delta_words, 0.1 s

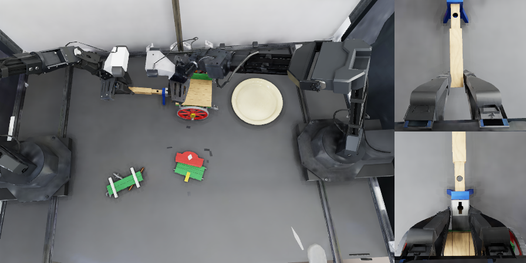R -93 741 379, -45 89 2, 5 0 100, 22. L -221 736 384, 54 84 -4, -4 -2 -100, 16. Camera 810, -1 95 31, 100 1 0

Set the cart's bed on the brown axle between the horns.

R right 0 close 22 L right 5 up 1 tipaway 0 close 16
